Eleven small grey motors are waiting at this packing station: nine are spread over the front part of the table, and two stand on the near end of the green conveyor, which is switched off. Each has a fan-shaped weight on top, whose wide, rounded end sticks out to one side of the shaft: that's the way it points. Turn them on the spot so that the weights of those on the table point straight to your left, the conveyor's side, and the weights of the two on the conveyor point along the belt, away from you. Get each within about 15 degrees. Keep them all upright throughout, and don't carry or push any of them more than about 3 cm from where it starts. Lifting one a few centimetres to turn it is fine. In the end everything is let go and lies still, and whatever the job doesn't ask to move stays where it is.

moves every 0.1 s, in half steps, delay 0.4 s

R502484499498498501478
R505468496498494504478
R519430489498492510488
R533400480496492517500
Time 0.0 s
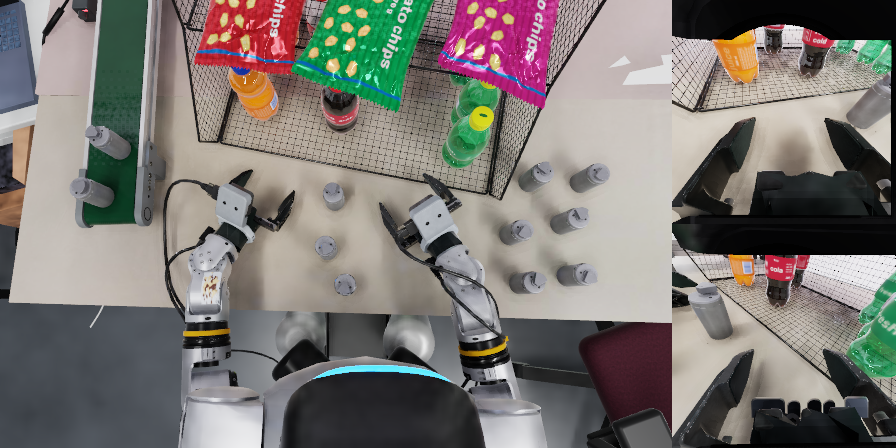C580 R516672287453532582584489552082e546652207 L462675294548530583587494452082e446648212

R555386472491498521500
R571388463487504522500
R591406462480506520500
R604424462477506517500
R624454470468504509500
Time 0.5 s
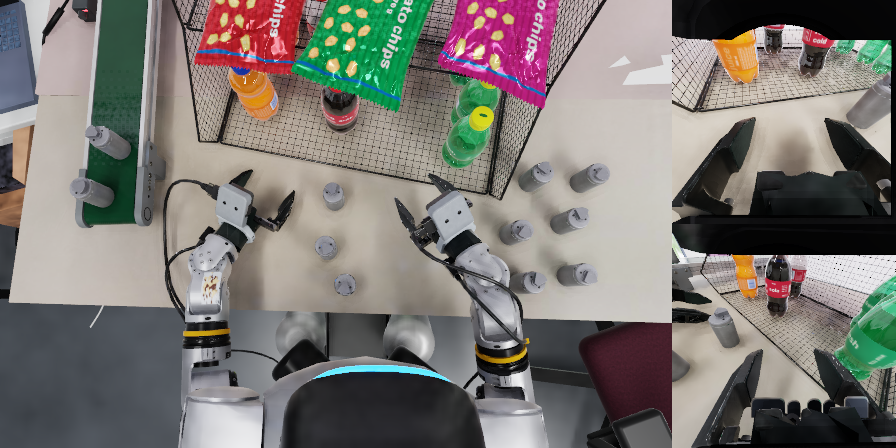C580 R520660285448530580583495556060e551650208 L462675294548530583587494452082e446648212

R637476479463504503500
R642510500458506491500
R639534516458508481500
R628560533457520468500
R616576541456532461500
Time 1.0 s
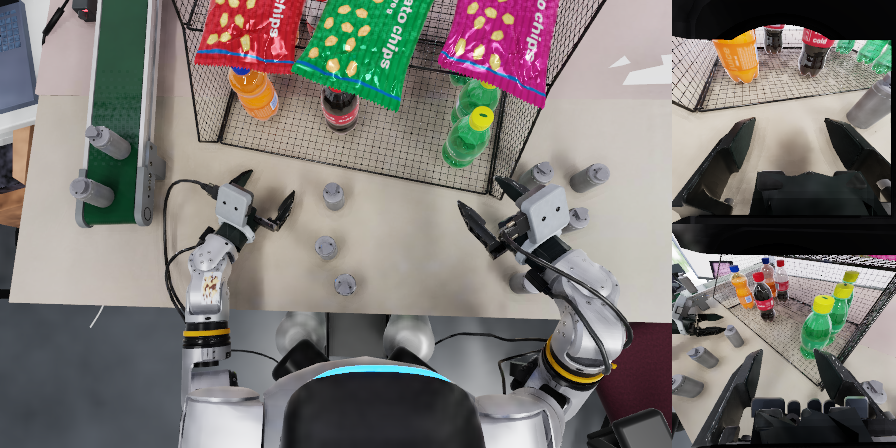C580 R541642278447539575584510554060e563642215 L462675294548530583587494452082e446648212

R582564532467532468500
R564548519475528474500
R539524506487518485500
R527504504496510493500
R518496500500506497500
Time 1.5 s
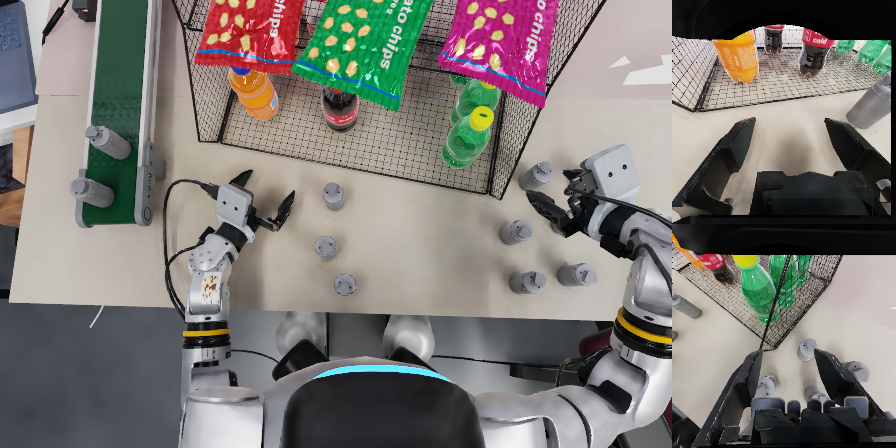C580 R566650283464569563590508542060e575626219 L462675294548530583587494452082e446648212

R515492503503506497500
R515490503503506497500
R515490503503506497500
R510490502
R508492501
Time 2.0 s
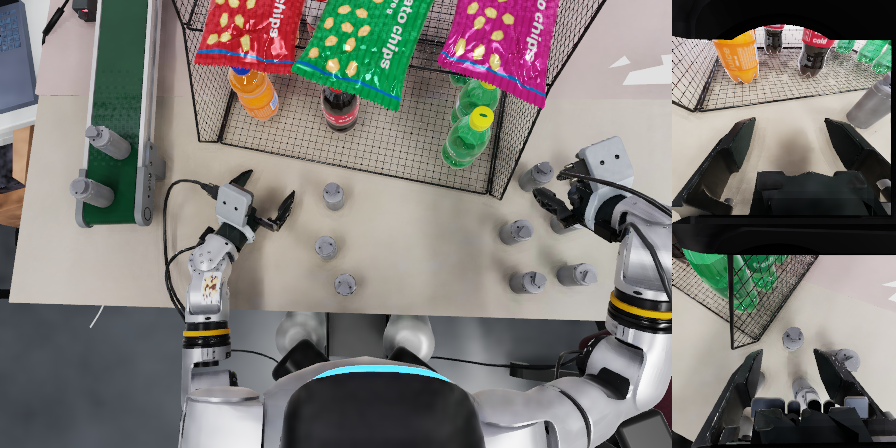C580 R570656284474577558594505535060e574625223 L462675294548530583587494452082e446648212

R504494502
R501496502
hold
hold
hold
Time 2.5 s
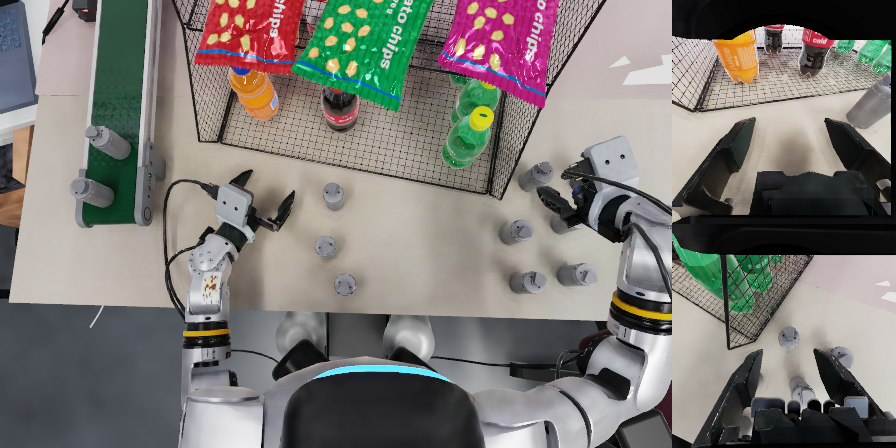C580 R572656285477577559594503533060e574625223 L462675294548530583587494452082e446648212

R498512510
R497526518
R495544528
R490556532
R492552531
R492546525
R495532515499498498488
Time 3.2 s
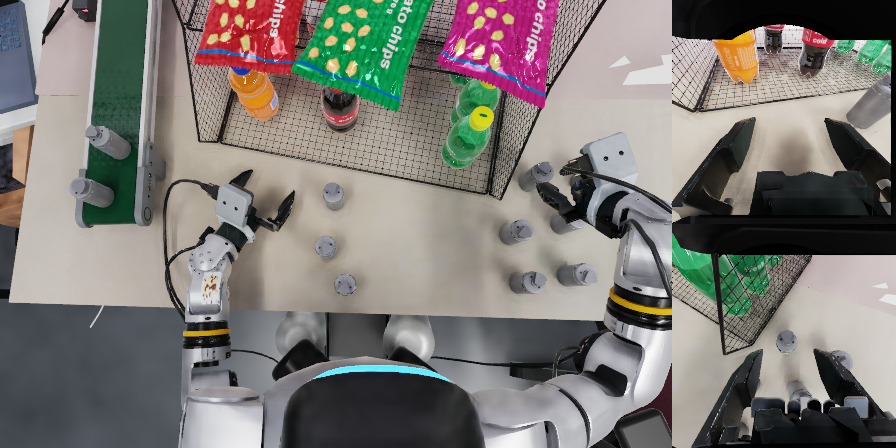C580 R572657287477576560595503532060e573625225 L462675294548530583587494452082e446648212

R494520508499498498488
R495510504500498500471
R493506504500498500476
R494504502500498500488
R494504502500498500492
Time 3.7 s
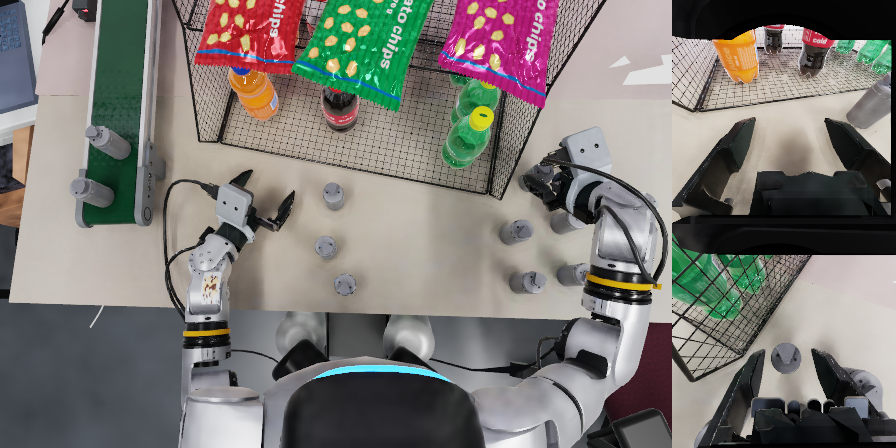C580 R570666292477577560595503532052e570629229 L462675294548530583587494452082e446648212

R494504502500498500492
R494504502500498500492
R493496501500486500490
R493488501500476500490
R492486499498452501490
R492484499501436502490
R495494497500434500490
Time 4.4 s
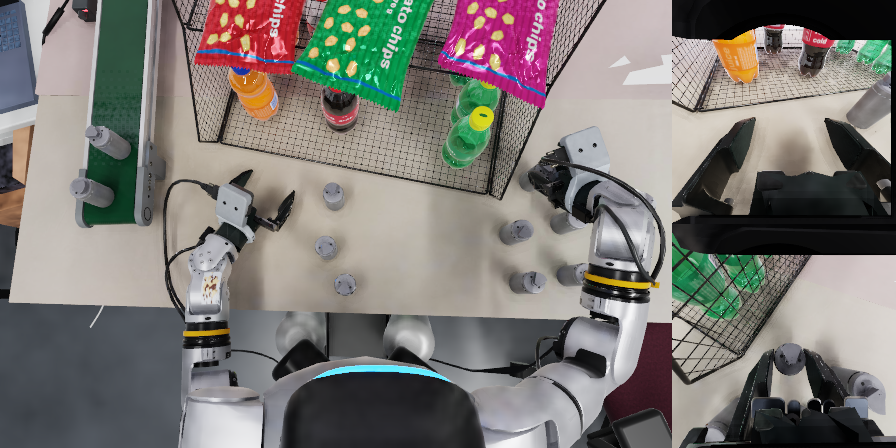C580 R570667293477577560594502533034e570628229 L462675294548530583587494452082e446648212

R495504491499438498490
R498512491499452498490
R497520490497464500490
R497522490497478500490
R499518493499486498490
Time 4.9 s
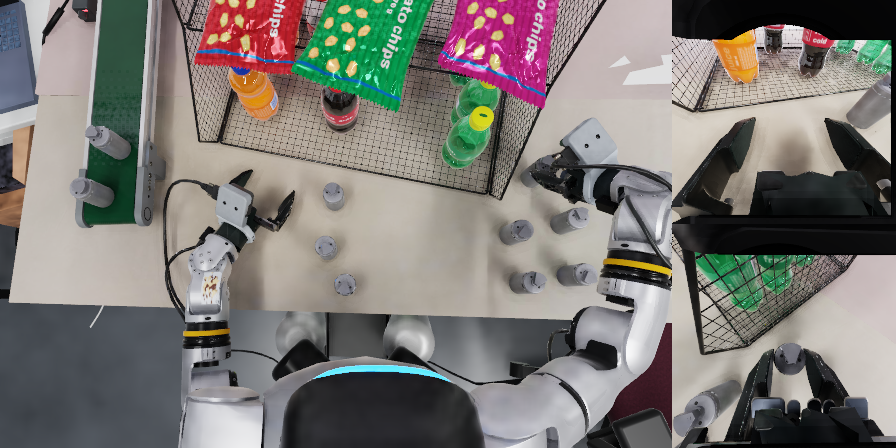C580 R570663292459576550579503561034e571623232 L462675294548530583587494452082e446648212

R499510496499492498490
R497502500
R494500500
R494500500
R494500500
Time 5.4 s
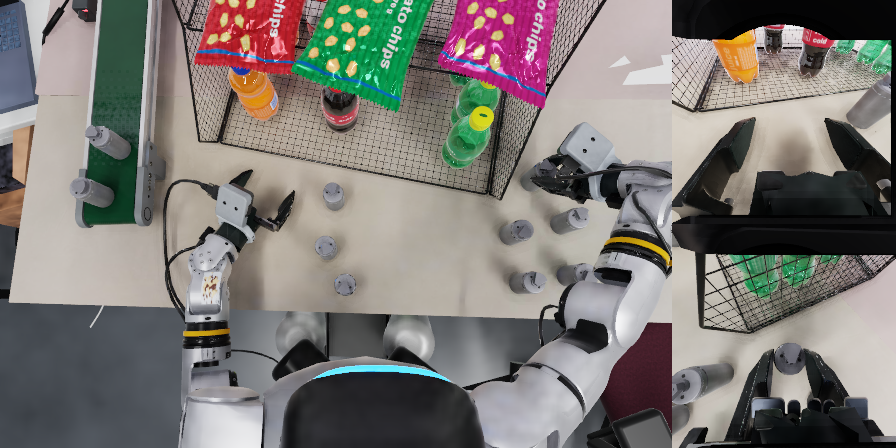C580 R572667291449577538562502579034e568621240 L462675294548530583587494452082e446648212

R494500500
R494500500
R494500500
R496500501
hold
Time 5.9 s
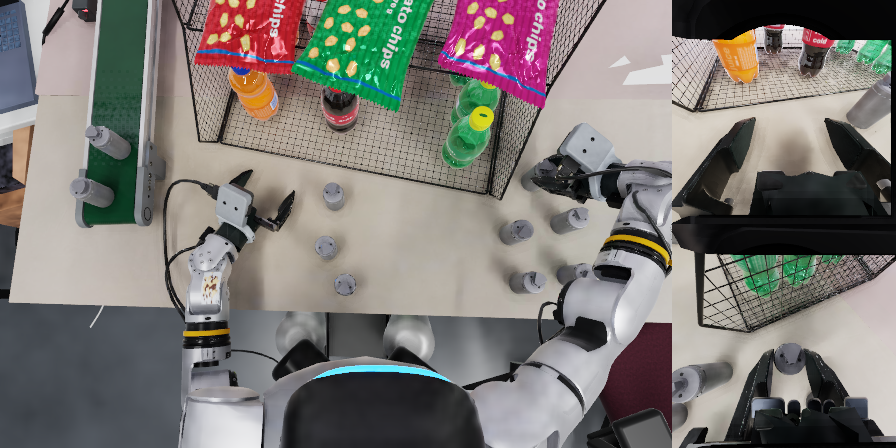C580 R572667291449577538561502579034e567620241 L462675294548530583587494452082e446648212

hold
hold
hold
R498500501501500502534
R498498501500500500534
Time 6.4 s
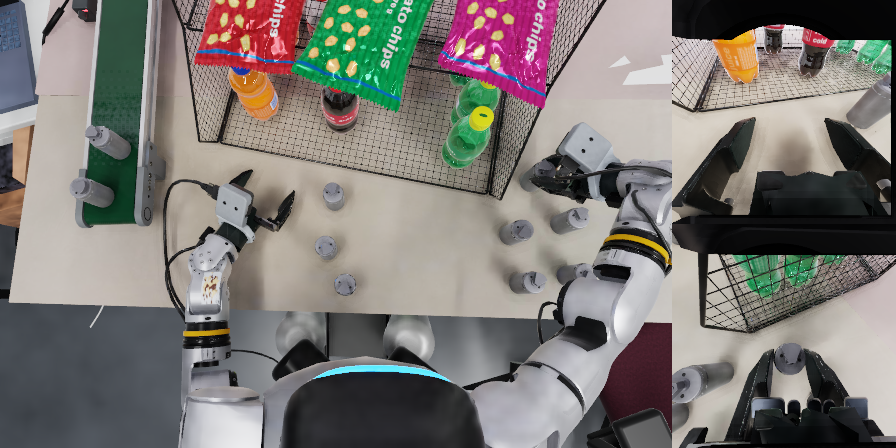C580 R571667291448577537560502580034e567620241 L462675294548530583587494452082e446648212

R503496500500508500524
R503492500500516500505
R504494502500536500500
R504492507503552500500
R502490509504562502500
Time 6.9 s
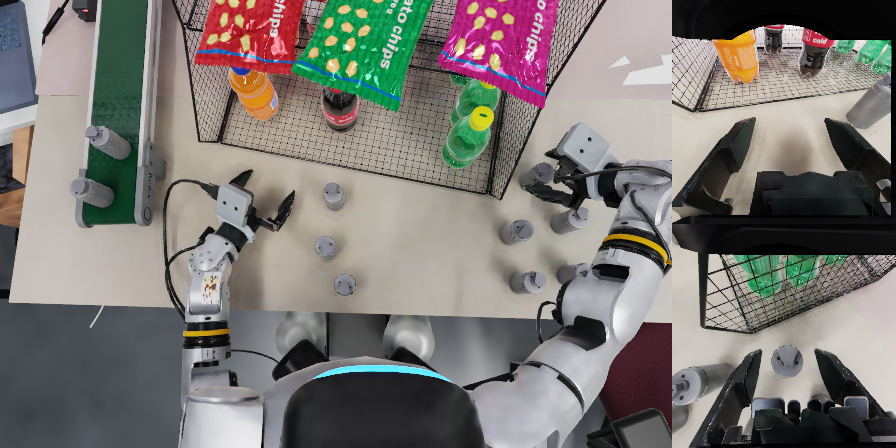C580 R571667291448577537560503580064e567621240 L462675294548530583587494452082e446648212

R503486510504564502500
R506486508503556500500
R505490503501546502500
R508496501502534499486
R510500499502524499486
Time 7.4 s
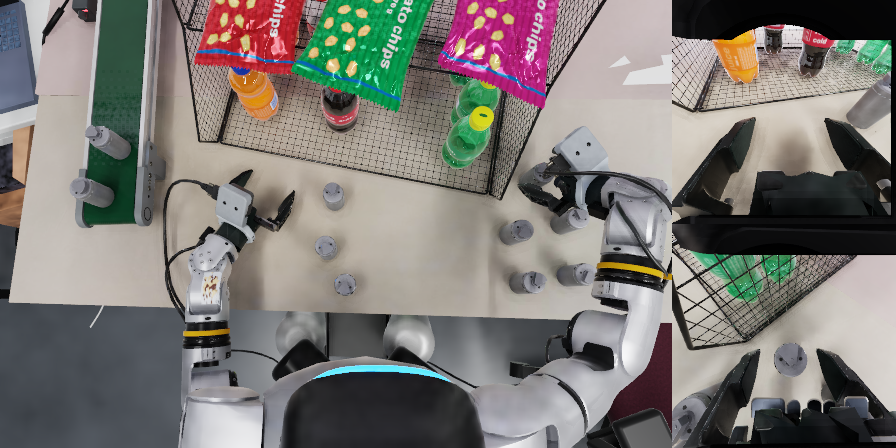C580 R570668291462577551582503557067e571625231 L462675294548530583587494452082e446648212

R510500499502512499465
R509500498500506500471
R509500498499504498484
R507500496499502498492
R507500496499502498492
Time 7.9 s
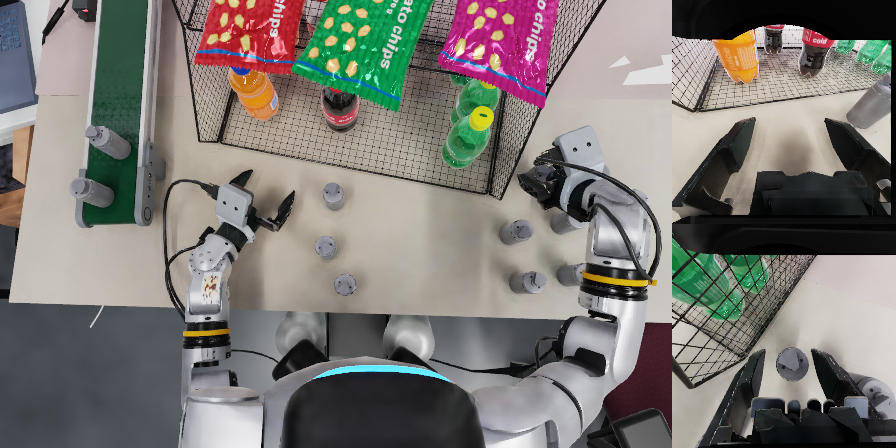C580 R569667293477577560594503533048e570629229 L462675294548530583587494452082e446648212

R506500498500502500492
R506492498502490499490
R505482496502478499490
R500482497500452497490
R497484500502434499490
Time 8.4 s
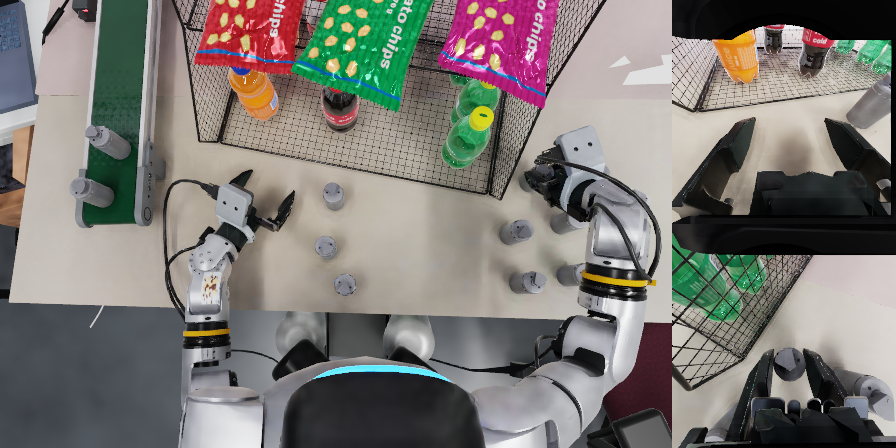C580 R569667293478577560595503532034e570629229 L462675294548530583587494452082e446648212

R500492500503432497490
R500502494500438497490
R504510492499452496490
R502516493499464496490
R502522490497478497490
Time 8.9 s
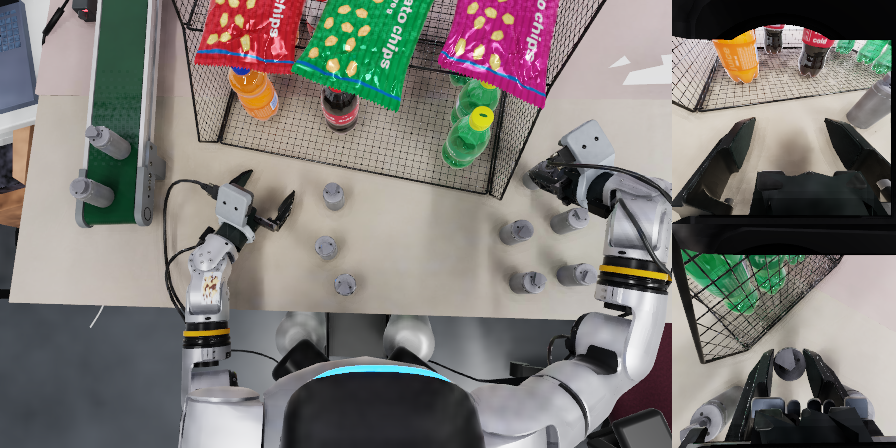C580 R570664292460576552582504557034e571624232 L462675294548530583587494452082e446648212

R503518495499486498490
R502510496499492498490
R503504497
hold
hold
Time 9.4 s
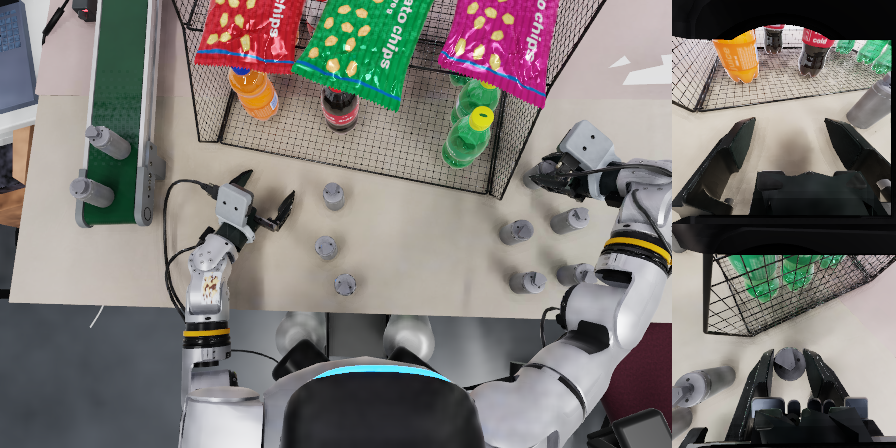C580 R571666291448576538562503578034e568620239 L462675294548530583587494452082e446648212

hold
R497496503
R497498503
R497498503
hold
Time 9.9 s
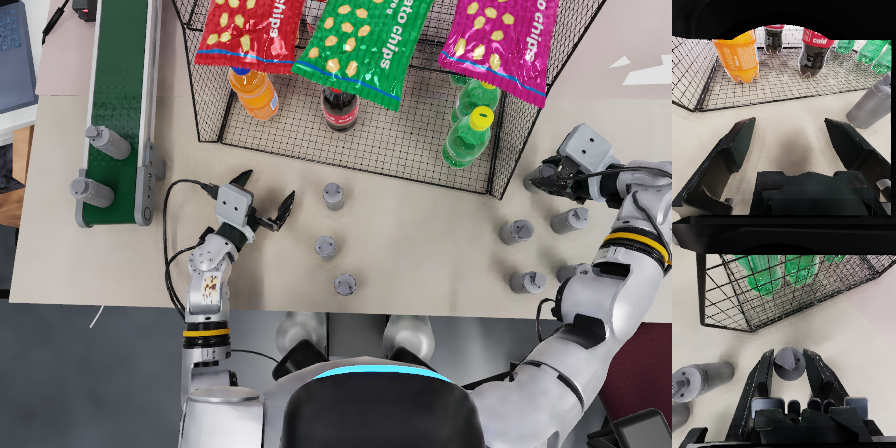C580 R572667291447577537560503580034e566620242 L462675294548530583587494452082e446648212

hold
R501502502500502500526
R503504500500502500526
R505496496499502498518
R508488494
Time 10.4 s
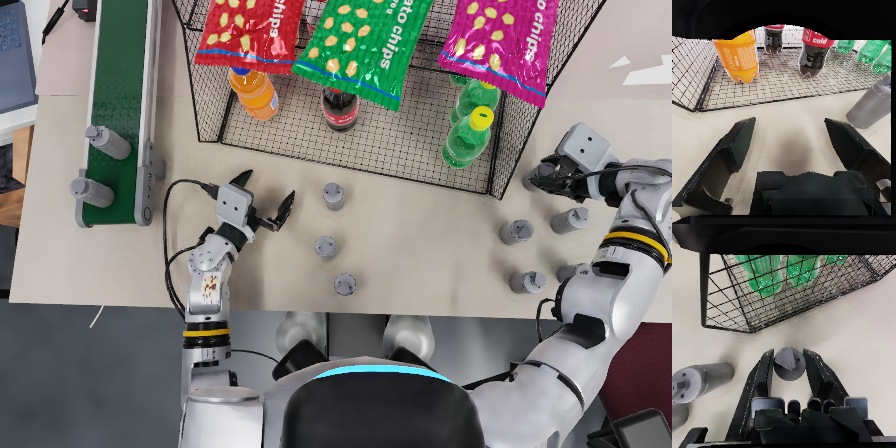C580 R571667291447577536559503580034e567620241 L462675294548530583587494452082e446648212

R514472486495508494500
R524458479491514489500
R530446467479528478500
R531440463471542472500
R536460446453560464500
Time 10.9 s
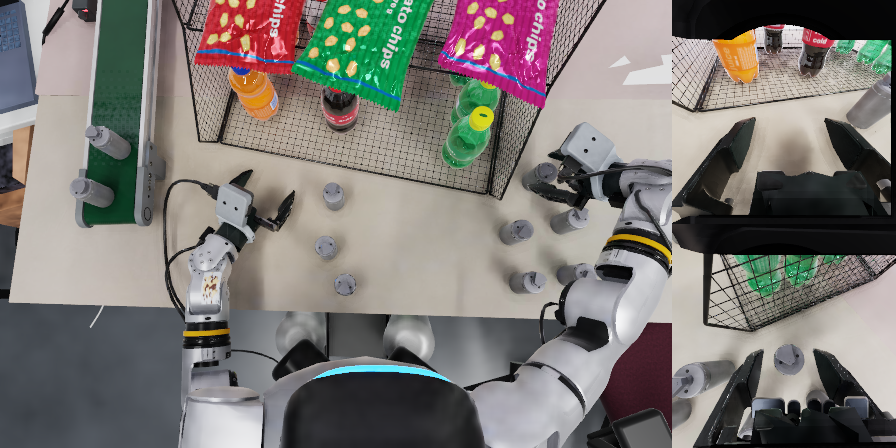C580 R573665290449578537561502579059e568619240 L462675294548530583587494452082e446648212

R535482436442570460500e499452517
R535504431439572462500e484462534
R537524424436568468500
R529530439451550479500
R526518460469532485500
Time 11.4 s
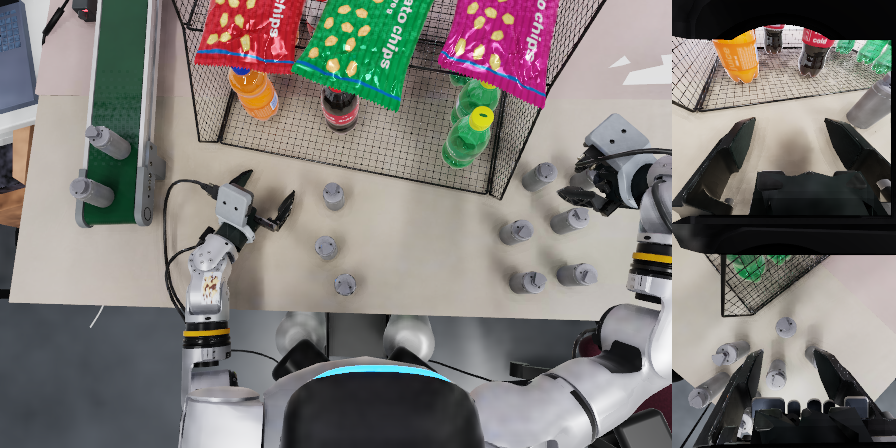C580 R578653283475592530580503559059e573613234 L462675294548530583587494452082e446648212

R517510477485516492500
R511504491493508495500
R506502498
R506500500
R506500500
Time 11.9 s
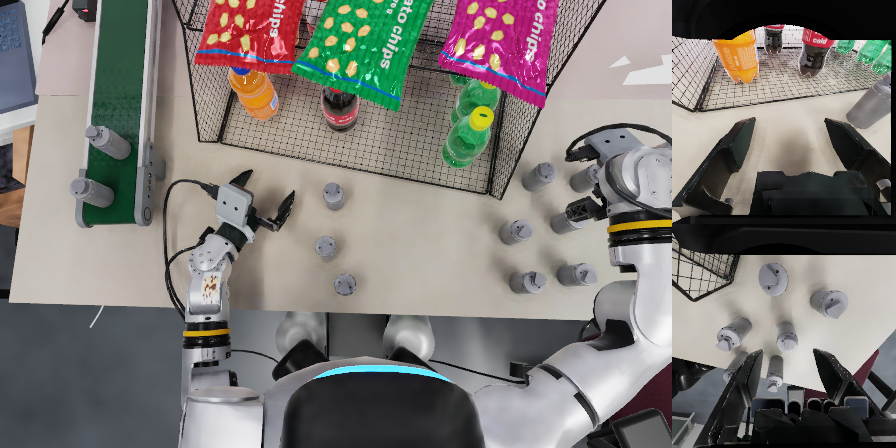C580 R582654273497600501596503527059e570608240 L462675294548530583587494452082e446648212

R506500500
hold
hold
hold
hold
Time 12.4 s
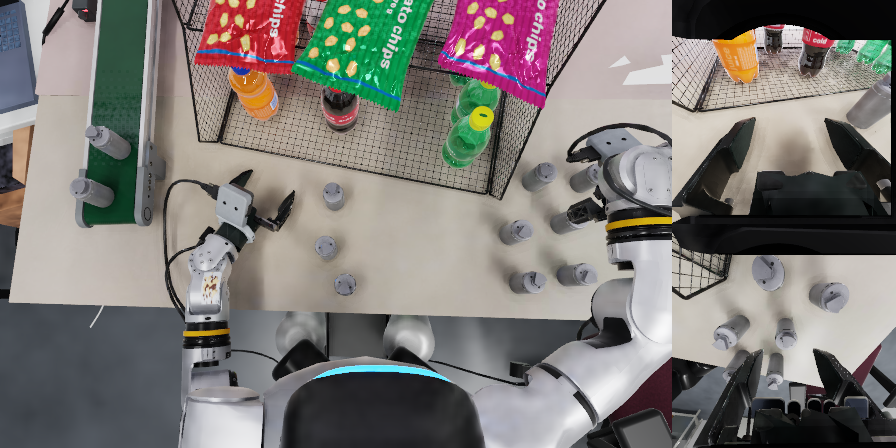C580 R582655272497600499597503524059e569608241 L462675294548530583587494452082e446648212

hold
R499518498500502500500
R499536496500506500500
R498556494500508500500
R497564497501508502500
R500554500503506500489
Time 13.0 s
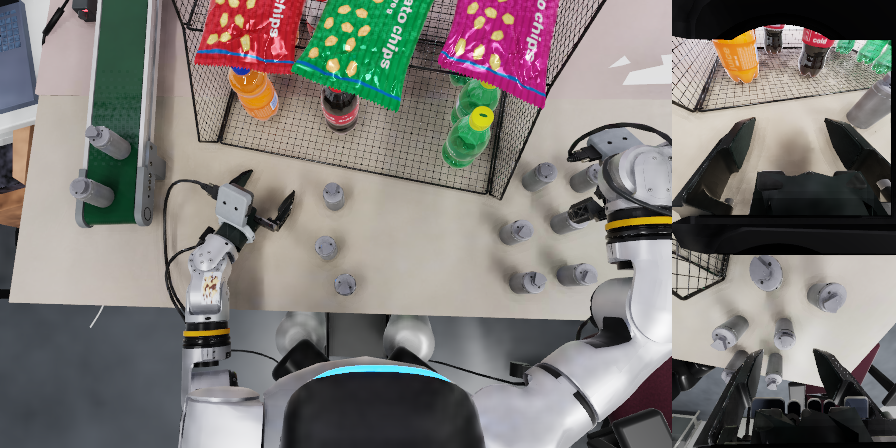C580 R583655272498600499597502524059e569609241 L462675294548530583587494452082e446648212

R501538502504504502489
R503518503503502500471
R500508503501500502476
R500502500500500500488
R500500500502498499492
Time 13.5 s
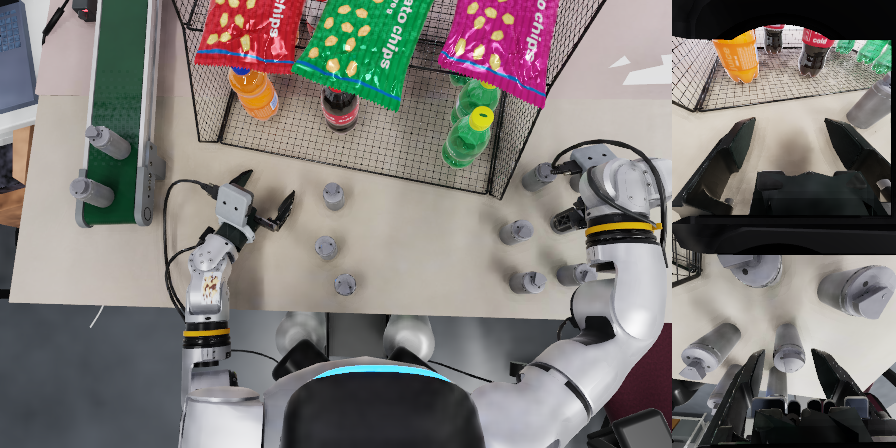C580 R582667271498600498598502519052e568615241 L462675294548530583587494452082e446648212

R500500500502498499492
R500500500500498500492
R501492502500484500490
R501484502500470500490
R498482501500434500490
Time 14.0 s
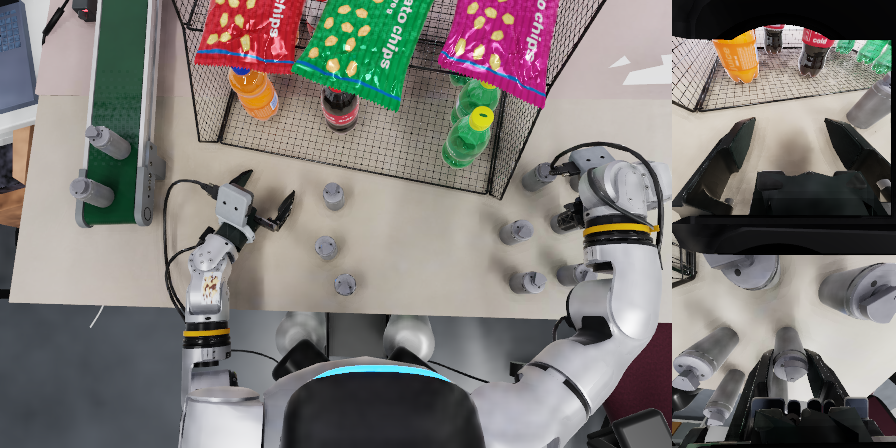C580 R582669271498600499598502518034e568617241 L462675294548530583587494452082e446648212

R497486500500406500490
R493492501500384500490e532468454
R488496505500374503490e526468460
R488500505500372506490
R487502503498372504490
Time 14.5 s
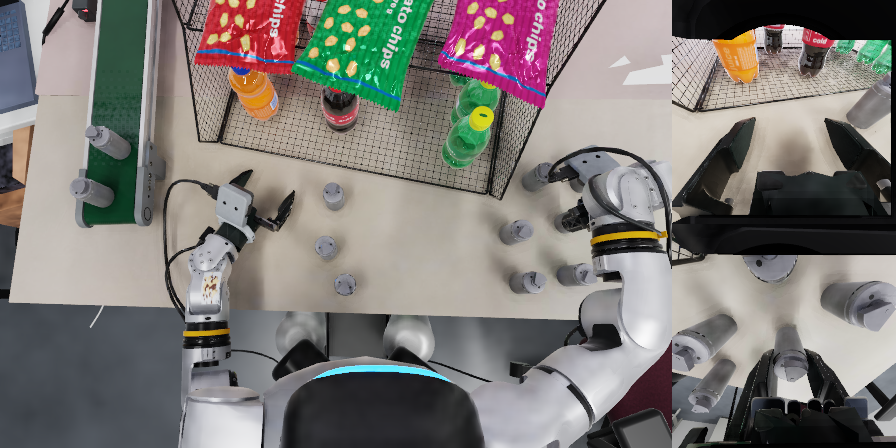C580 R584667270499600499591501542034e571615238 L462675294548530583587494452082e446648212

R493504504501384502490
R500506500502396499490
R503510500501428502490
R504508499500452500490
R503504500500478500490
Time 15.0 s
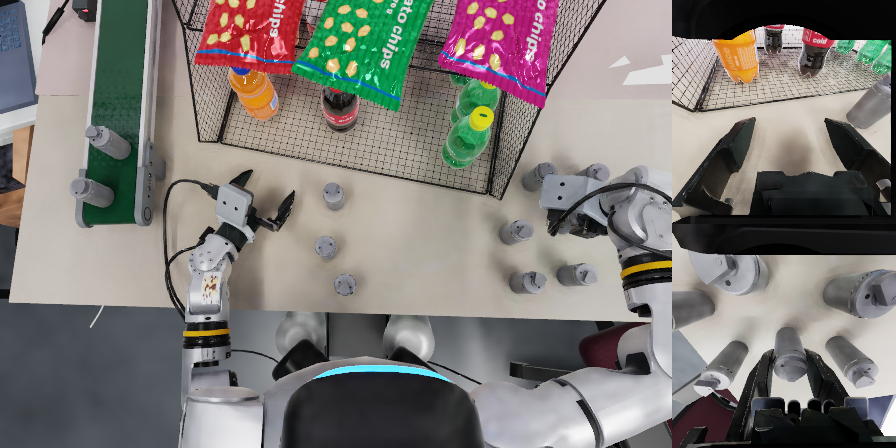C580 R587667270499600498521502598034e575610230 L462675294548530583587494452082e446648212

R503498503503492500490
hold
hold
hold
R501498502503502500526
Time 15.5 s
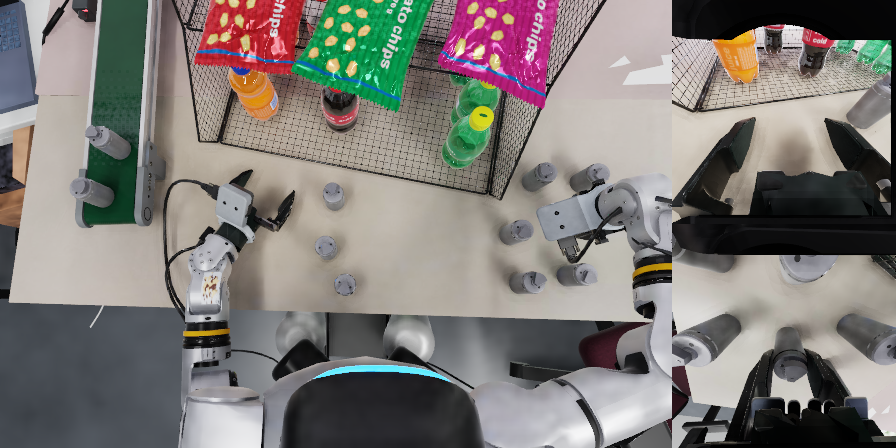C580 R588669271499600497476502597034e575611230 L462675294548530583587494452082e446648212

R501496502503502500526
R502482499500502503518
R500470497500504506500
R478440493499514524500
R458414488500522540500
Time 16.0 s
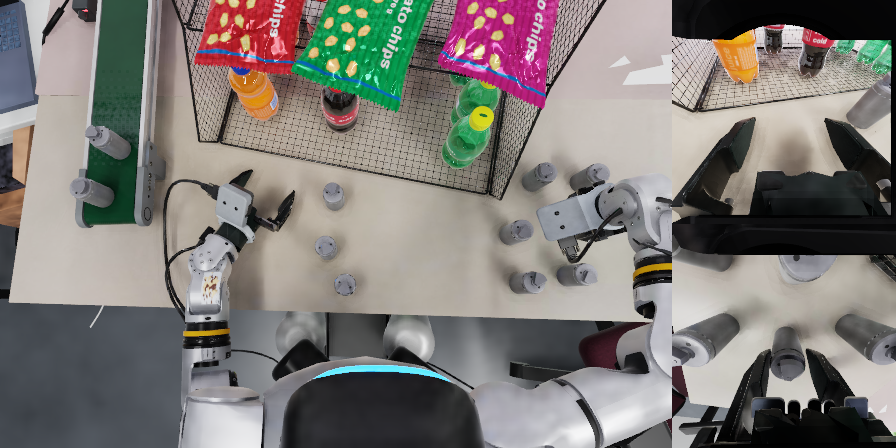C580 R588669271499600499476501597049e575610230 L462675294548530583587494452082e446648212

R425426483498530559500
R402454481496532572500
R415478486492526562500
R439486496492518543500
R470490502495508522500
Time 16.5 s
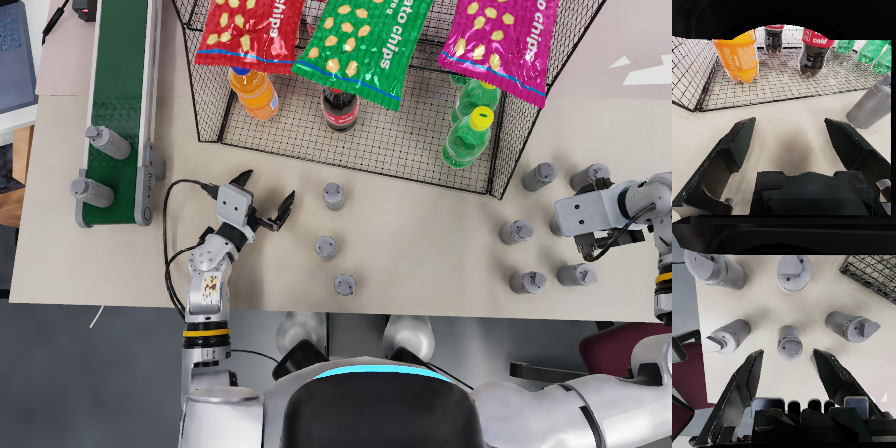C580 R585658269485599499486499599059e577607227 L462675294548530583587494452082e446648212

R484496500496504511500
R494498500
R497498500
R496498501
R497498500
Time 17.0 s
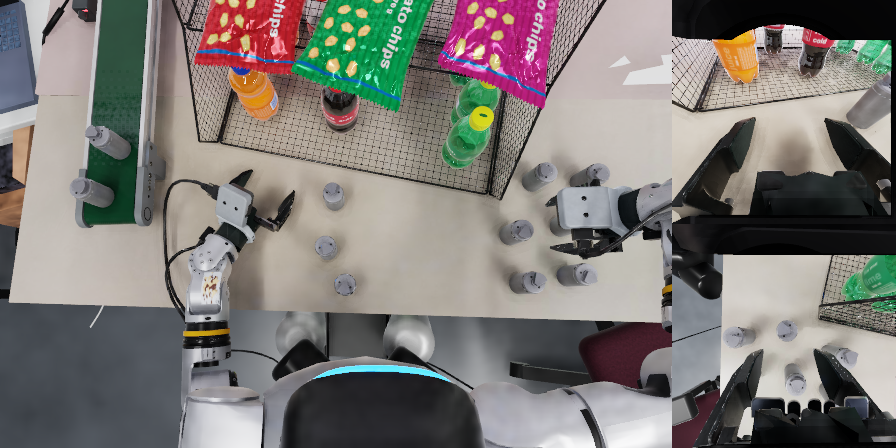C580 R572655266454589499501502600059e577605225 L462675294548530583587494452082e446648212

hold
hold
hold
hold
R490516501
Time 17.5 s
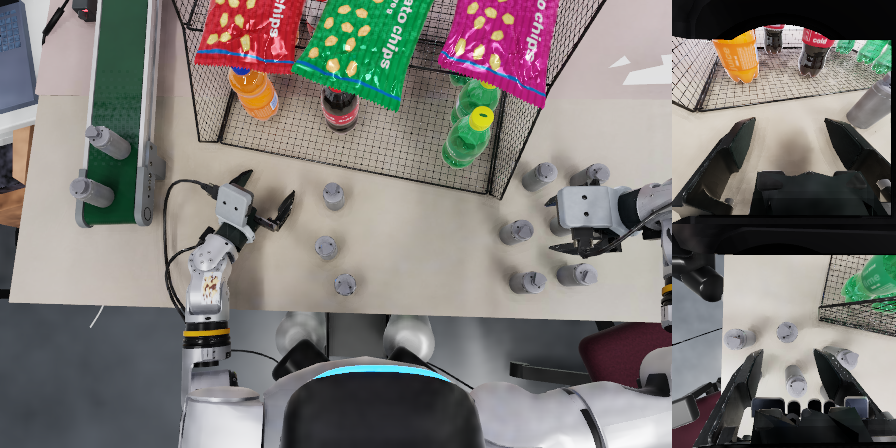C580 R571655266453588499502502600059e577605225 L462675294548530583587494452082e446648212

R480530501
R470548502
R466558500
R473554499
R480544498
R489530499500498497489
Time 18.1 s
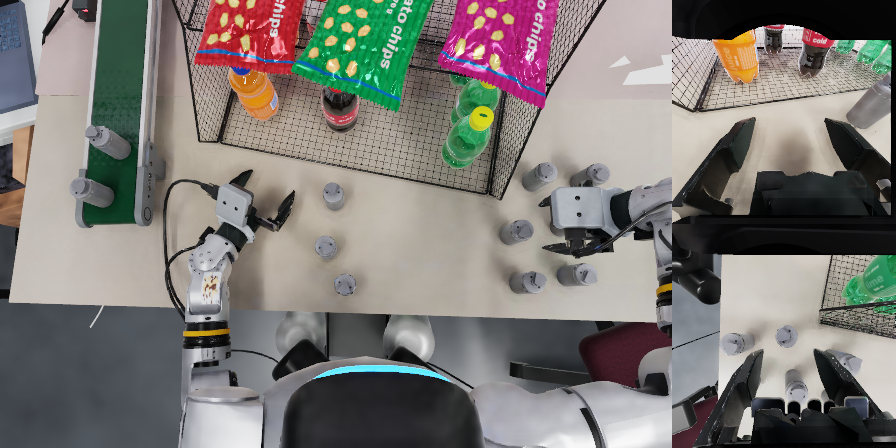C580 R569658267452588499502502600059e577606225 L462675294548530583587494452082e446648212

R494518500500498497489
R499510498500498497471
R500506497499500498476
R500504497499498498488
R500504497500500500492
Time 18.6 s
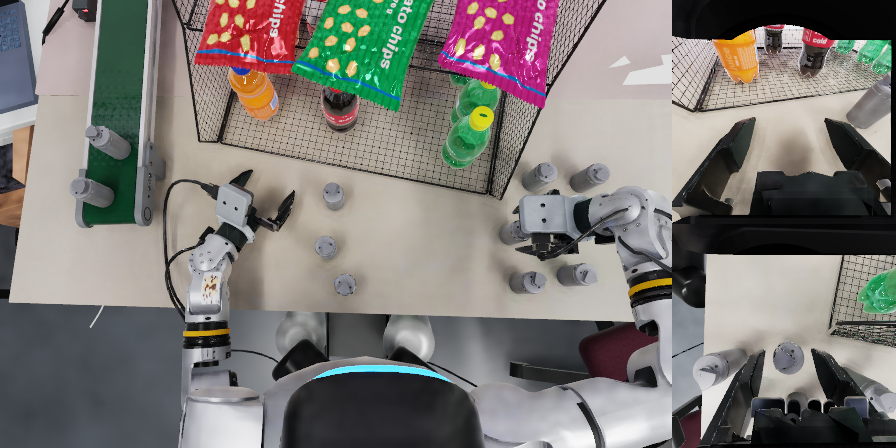C580 R564667267452588499502502600052e577610226 L462675294548530583587494452082e446648212

R500504497500500500492
R499504498500498500492
R500494500499512498490
R500486500499524498490
R500484500500554500490
